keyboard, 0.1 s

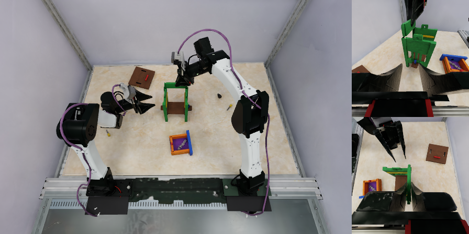R -15 656 544, -86 50 2, 3 1 100, 10. L -144 732 500, 94 -4 35, 35 2 -94, 48. Camera 862, -2 88 48, 100 3 0

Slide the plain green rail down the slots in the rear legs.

R> f1 x10 L> x1
